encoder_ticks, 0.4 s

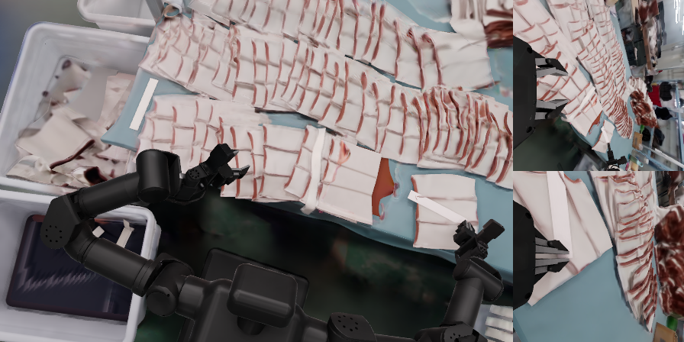R joints -34 -73 46 -60 -85 27 2, 494 -670 53, 66 -17 -73, -29 -96 -3, 9. L joints 56 98 82 -136 127 49 30, 398 169 358, 62 -45 -65, -59 -81 1, 49. Camera 151 39 1454, 21 6 -98, 31 -95 0
1659,1223,2571,1361,1083,2352,2069,9,2683,3161,2978,499,3496,2602,2392,49

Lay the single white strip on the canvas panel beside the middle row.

1626,1247,2576,1434,1125,2354,2120,0,2683,3161,2978,499,3496,2602,2392,50
